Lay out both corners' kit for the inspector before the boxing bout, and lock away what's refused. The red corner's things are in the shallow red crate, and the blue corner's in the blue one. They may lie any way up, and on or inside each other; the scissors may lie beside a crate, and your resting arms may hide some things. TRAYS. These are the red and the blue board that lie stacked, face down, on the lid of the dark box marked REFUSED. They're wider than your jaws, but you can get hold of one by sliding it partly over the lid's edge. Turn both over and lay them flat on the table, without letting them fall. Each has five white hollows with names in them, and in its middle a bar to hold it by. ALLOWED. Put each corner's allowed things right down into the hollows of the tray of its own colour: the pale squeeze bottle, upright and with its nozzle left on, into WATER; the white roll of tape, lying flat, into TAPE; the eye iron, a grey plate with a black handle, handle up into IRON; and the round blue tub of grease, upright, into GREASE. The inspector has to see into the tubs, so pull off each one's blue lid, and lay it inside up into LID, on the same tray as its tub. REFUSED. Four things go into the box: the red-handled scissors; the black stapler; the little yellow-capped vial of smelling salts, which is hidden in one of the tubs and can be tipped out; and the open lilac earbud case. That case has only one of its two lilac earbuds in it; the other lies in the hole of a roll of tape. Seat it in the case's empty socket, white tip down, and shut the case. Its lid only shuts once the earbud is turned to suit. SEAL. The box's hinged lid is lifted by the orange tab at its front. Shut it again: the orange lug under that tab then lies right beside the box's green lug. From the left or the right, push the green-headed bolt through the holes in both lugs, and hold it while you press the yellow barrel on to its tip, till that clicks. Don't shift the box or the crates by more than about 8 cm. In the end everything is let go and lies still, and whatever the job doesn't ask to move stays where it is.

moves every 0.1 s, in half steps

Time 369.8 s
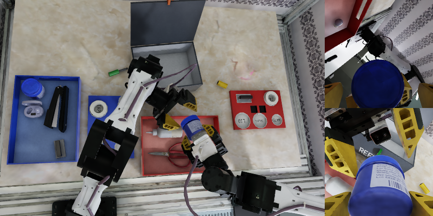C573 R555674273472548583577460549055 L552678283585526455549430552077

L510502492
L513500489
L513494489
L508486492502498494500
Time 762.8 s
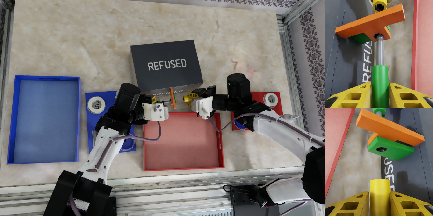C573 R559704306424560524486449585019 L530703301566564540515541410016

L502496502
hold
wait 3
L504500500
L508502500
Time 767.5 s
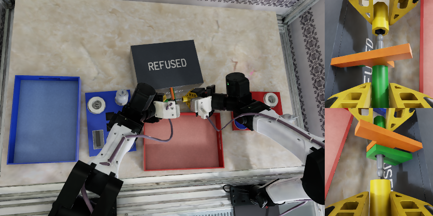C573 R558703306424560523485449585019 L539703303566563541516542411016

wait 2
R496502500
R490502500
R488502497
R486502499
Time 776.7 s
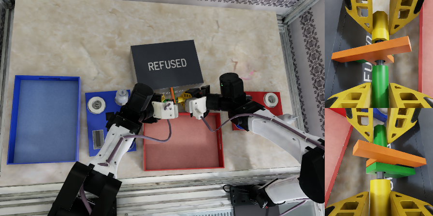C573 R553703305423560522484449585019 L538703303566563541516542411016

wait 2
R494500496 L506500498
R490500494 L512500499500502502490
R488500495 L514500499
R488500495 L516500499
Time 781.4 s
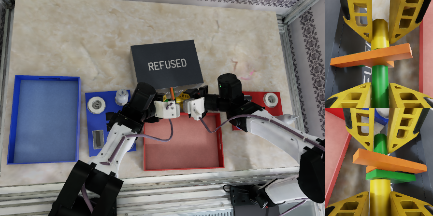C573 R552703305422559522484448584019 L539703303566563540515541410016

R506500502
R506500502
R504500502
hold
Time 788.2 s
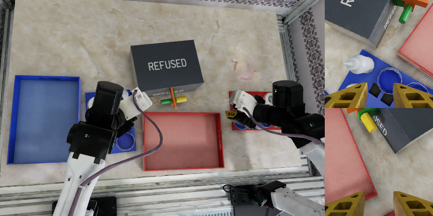C573 R587679294451580534537484591028 L506676290537583543560514421025

R519480515504512494500 L494502502
R515480517506508494500 L494502502
R511478517506506494500 L496502504
R511478517508506494500 L498502502
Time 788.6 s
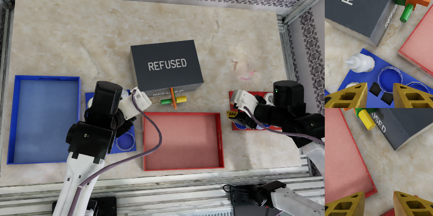C573 R588679294452581534539485591028 L505676290536583543560514422025

R511478517508506496500
R509482514506504496500
R506488508
R504492504
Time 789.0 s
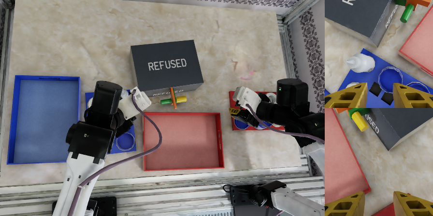C573 R589677296454581538541482589028 L505676290536583543560514422025

hold
hold
hold
hold
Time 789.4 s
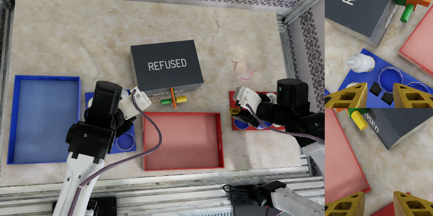C573 R589677296455581538541481589028 L505676290536583543560514422025

hold
hold
hold
hold
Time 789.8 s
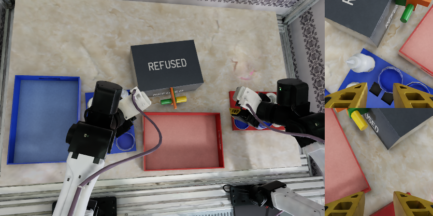C573 R589677296455581538541481589028 L505676290536583543560514422025

hold
hold
hold
hold
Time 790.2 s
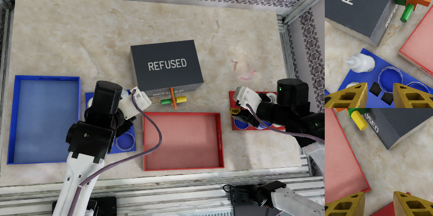C573 R589677296455581538541481589028 L505676290536583543560514422025

hold
hold
hold
hold
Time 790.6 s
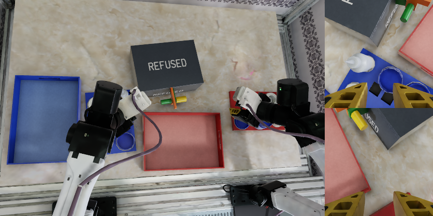C573 R589677296455581538541481589028 L505677290536583543560514422025

done
